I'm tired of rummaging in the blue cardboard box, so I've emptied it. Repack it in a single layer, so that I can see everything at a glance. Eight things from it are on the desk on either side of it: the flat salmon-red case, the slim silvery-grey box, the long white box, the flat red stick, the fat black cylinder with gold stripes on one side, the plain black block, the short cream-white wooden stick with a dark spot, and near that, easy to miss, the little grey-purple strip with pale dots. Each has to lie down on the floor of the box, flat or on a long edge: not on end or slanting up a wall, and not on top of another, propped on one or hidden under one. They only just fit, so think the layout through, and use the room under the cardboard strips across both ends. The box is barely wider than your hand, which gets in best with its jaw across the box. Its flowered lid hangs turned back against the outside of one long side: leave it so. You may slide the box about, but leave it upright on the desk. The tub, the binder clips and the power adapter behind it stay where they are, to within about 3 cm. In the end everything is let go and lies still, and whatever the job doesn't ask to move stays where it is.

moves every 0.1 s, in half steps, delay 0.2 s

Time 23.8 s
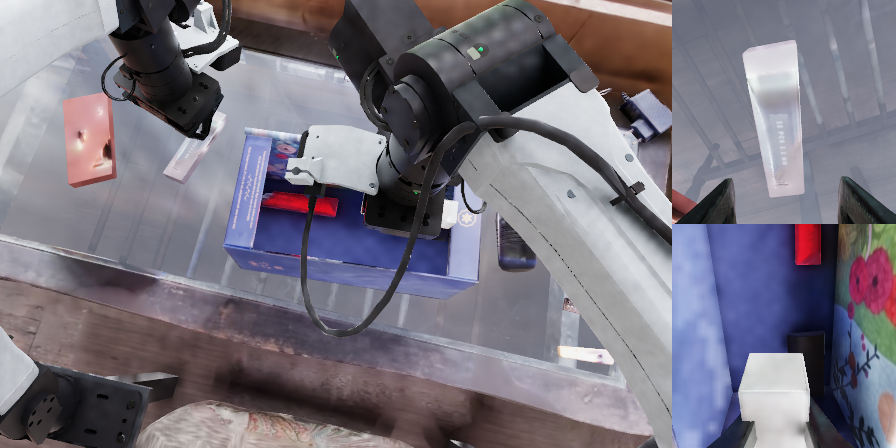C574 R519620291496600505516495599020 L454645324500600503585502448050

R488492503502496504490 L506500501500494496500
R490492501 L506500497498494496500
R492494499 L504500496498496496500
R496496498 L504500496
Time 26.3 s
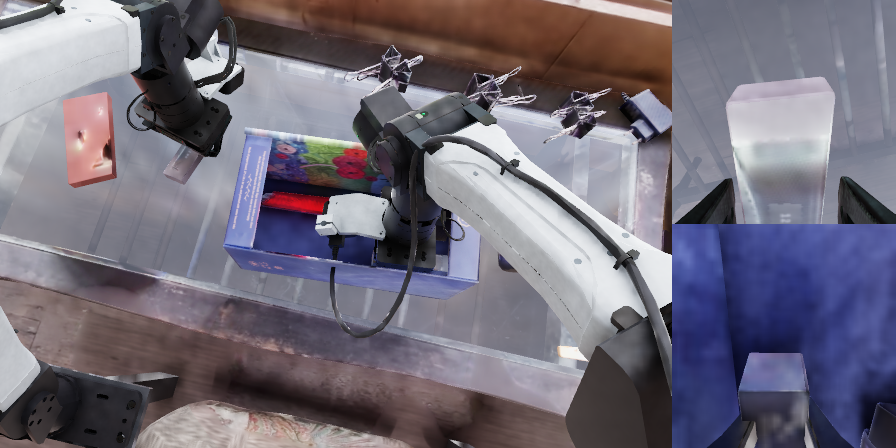C574 R525655283497597476512524596020 L454660324502600502588500452050

R513512488494500499490 L500500500500500500482
R513512486492500499490 L500500500500500500489
R513510488494502499490 L500500500500500500489
R509506491 L500500500500500500489
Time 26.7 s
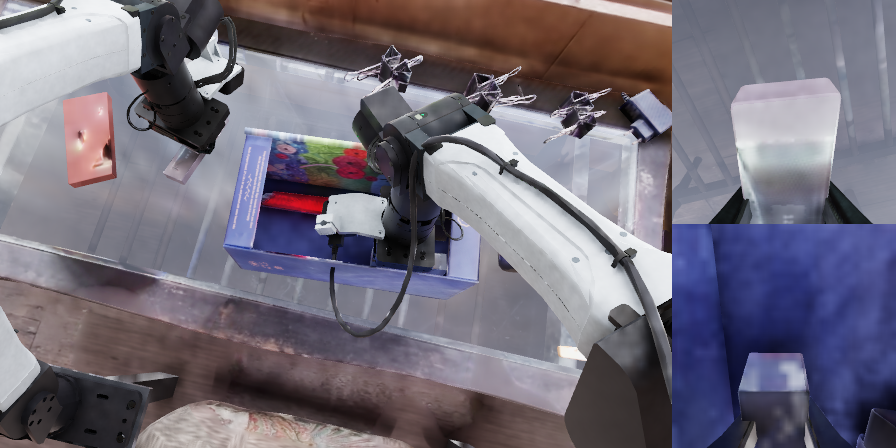C574 R525655283497597475512525596020 L454661324501600502588500453030

R503502494
hold
R500498498500500500517
R500498498500500500517
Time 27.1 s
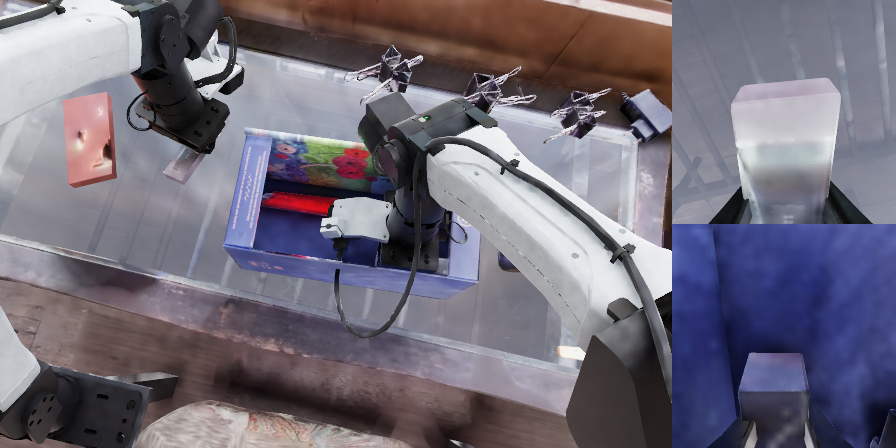C574 R526656282497596474512527596021 L454661324501600502588500453030

R500498498500500500512
hold
hold
hold
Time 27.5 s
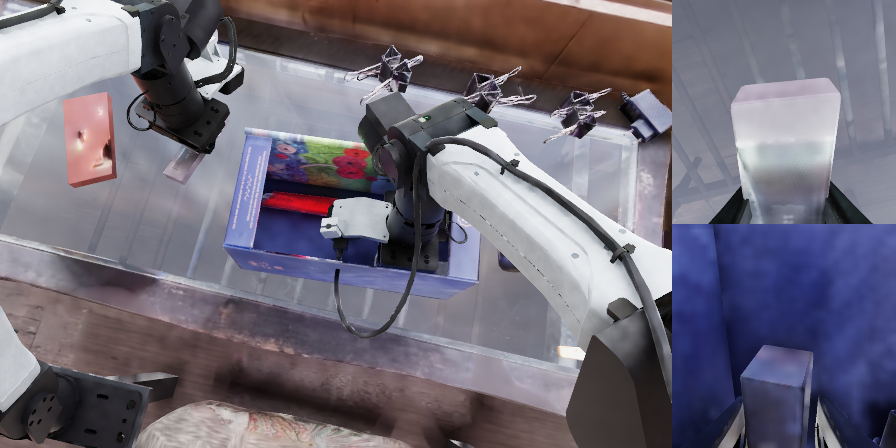C574 R526657282497596473512527596035 L454661324501600502588500453030

L502484500
L502468498
R497476506 L506456497502504500490
R494454515 L510446499504508500490
R490432521 L514438498504512498490
R487422526 L516432498506516497490
